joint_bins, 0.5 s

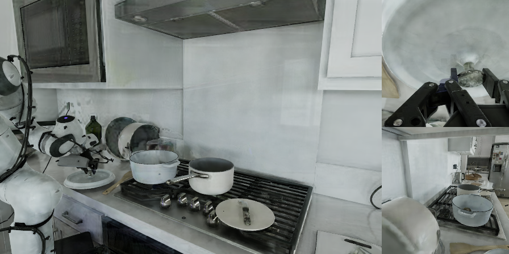R joints 30 -23 39 -162 41 169 -22, 237 404 61, 29 39 -88, -79 61 1, 36. Camera 72 -816 489, 53 83 -17, 84 -54 0

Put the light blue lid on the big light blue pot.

129 129 127 128 129 130 127 0
